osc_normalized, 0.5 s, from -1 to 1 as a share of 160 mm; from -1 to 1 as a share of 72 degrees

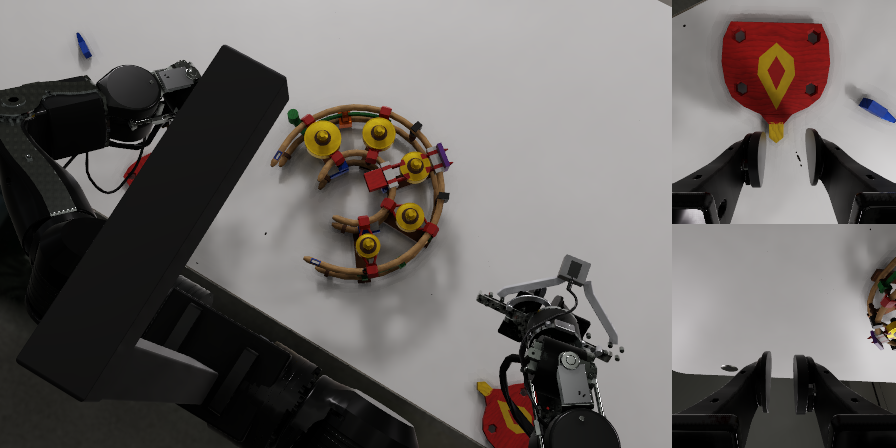R 276 -271 200, 57 5 -82, -11 99 -1, 19. L 226 273 39, -15 9 -98, 39 92 3, 37. Camera 38 -107 1193, 18 11 -98, 53 -85 0

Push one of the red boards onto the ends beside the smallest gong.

[0.000, 0.000, 0.000, 0.000, 0.000, 0.000, 0.55, 0.001, 0.003, -0.001, 0.002, 0.002, 0.000, 0.10]
